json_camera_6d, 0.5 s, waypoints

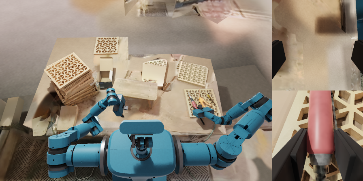R 536 161 1393, -14 -17 98, 98 -19 11, 27. L -100 172 1251, 22 55 80, -16 83 -53, 72. Camera 1314, -1 -54 -84
{"right": {"position": [0.536, 0.161, 1.393], "rotation": [-0.165, -0.967, -0.193, 0.977, -0.188, 0.106], "gripper": 0.027}, "left": {"position": [-0.100, 0.172, 1.251], "rotation": [0.963, 0.015, -0.269, -0.160, 0.833, -0.529], "gripper": 0.072}}

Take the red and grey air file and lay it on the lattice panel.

{"right": {"position": [0.535, 0.162, 1.396], "rotation": [-0.168, -0.967, -0.193, 0.976, -0.191, 0.108], "gripper": 0.000}, "left": {"position": [-0.100, 0.172, 1.251], "rotation": [0.963, 0.015, -0.269, -0.160, 0.833, -0.530], "gripper": 0.072}}
